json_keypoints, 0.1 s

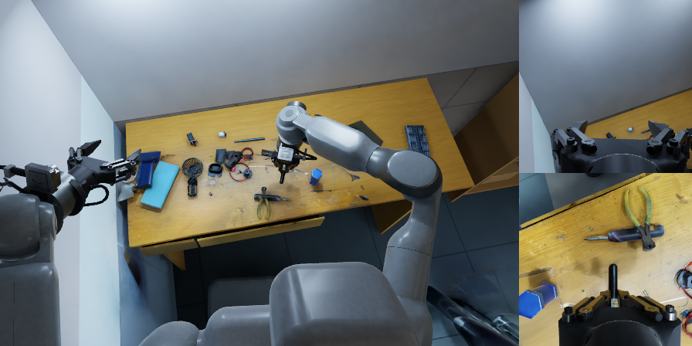R 548 -60 49, -5 1 -100, 23 97 0, 12. L 412 328 534, 79 -22 -58, -27 -96 -1, 89. Camera 40 56 1222, 40 -3 -92, -5 -100 1
{"right": {"points": [553.8, -61.6, 168.9, 544.3, -75.7, 49.0, 551.6, -44.7, 49.0]}, "left": {"points": [317.3, 353.9, 603.5, 396.7, 275.1, 533.8, 426.8, 380.2, 534.9]}}

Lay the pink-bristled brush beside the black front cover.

{"right": {"points": [578.7, -57.4, 143.7, 568.4, -65.3, 24.0, 573.4, -45.9, 23.9]}}
